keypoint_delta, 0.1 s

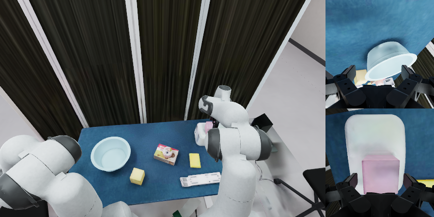R 371 934 747, 0 100 -3, -3 -3 -100, 85. L -521 946 438, 64 68 36, -19 -32 93, 85. Camera 1106, 1 72 69, 100 -2 0

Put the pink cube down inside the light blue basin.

R498520496500497512501502503 L500500500501501496499498504
